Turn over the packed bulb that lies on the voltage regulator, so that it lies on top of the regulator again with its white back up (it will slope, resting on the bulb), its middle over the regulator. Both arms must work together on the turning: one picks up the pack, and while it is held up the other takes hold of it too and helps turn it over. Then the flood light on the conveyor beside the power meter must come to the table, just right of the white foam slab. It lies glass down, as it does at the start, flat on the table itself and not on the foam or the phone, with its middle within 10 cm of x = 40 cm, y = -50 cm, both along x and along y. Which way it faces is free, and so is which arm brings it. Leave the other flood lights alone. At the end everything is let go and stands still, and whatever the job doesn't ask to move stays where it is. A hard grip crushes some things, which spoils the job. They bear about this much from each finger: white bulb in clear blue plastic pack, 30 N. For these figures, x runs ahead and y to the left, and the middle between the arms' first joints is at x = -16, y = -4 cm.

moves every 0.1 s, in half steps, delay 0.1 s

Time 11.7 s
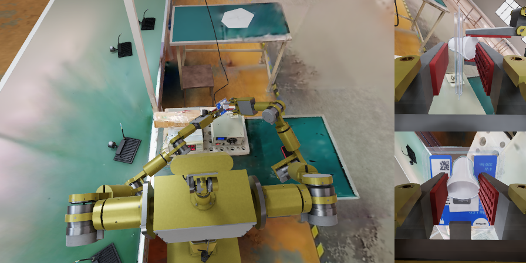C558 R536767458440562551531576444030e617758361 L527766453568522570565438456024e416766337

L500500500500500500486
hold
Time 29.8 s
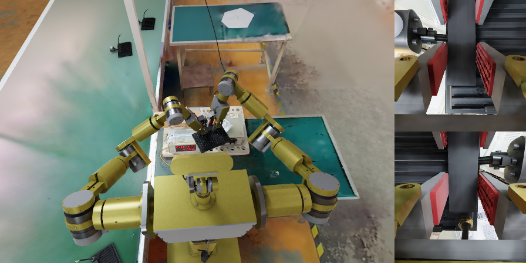C558 R513763419480598491457500590030e580716385 L503763414540590519543500410030e413726368

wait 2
L500500500501500498527
L500500500501500498527
L500500500500500500524
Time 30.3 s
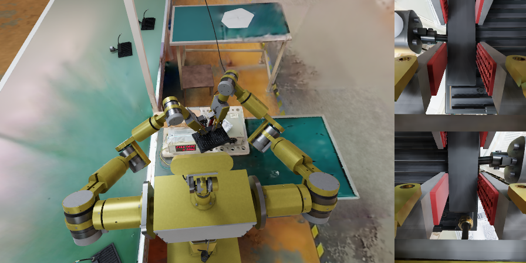C558 R513763419480598491458500591030e580716385 L503762414541589519542500409039e412726368

L500502500500500500508
hold
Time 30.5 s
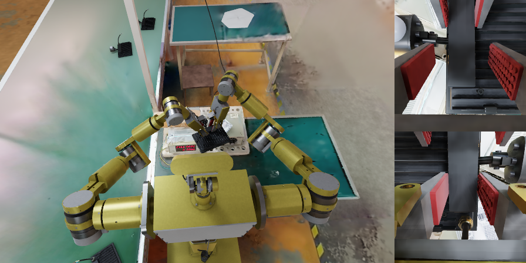C558 R513764419480597491458500591030e580716385 L504762414541589520542501409055e412726368

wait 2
L494486498
L487474494
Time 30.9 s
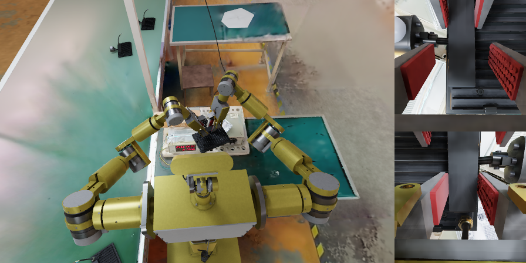C558 R513764419480597491458500591030e580716385 L504761414541589520542501409055e412726368

R512498504 L477454491
R524498504e535490510 L468438487e471456516
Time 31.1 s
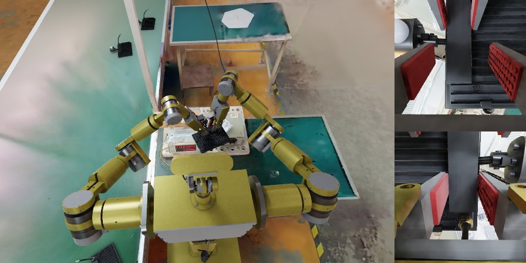C558 R514764419480598491458500591030e581716386 L503758412542589519542500409055e412724369

R557500513500504500490e561496511 L447444492e451462517
R594500522500510497490 L427458495
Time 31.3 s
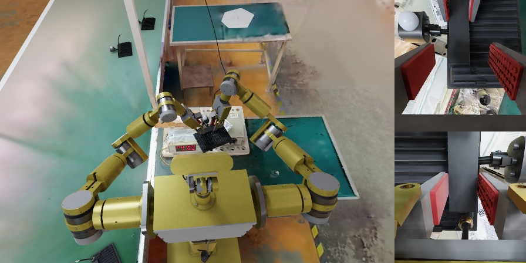C558 R517763420480597491458500591030e586715386 L498751411542589519542500409055e408721371

R610500528500520497490 L415470499
R617500528500530497490 L407480500
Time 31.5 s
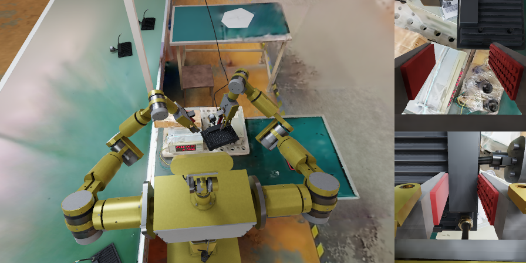C558 R531763424481598493465500594030e595717387 L487746410542589519542500409055e400719371

R621500529500534497490 L428488501
R619500530500534497490 L453494501
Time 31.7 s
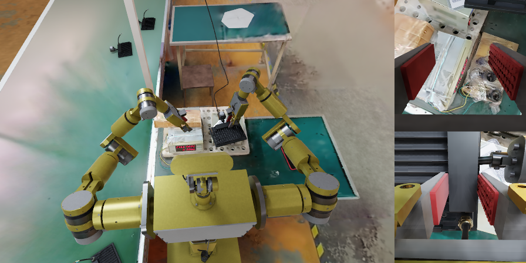C558 R541763426481598494474500597030e602719387 L480745411542589520542500409055e396720371

R620502531500536497490e558526484 L477498501
R617504531501536498490e550526484 L496500499
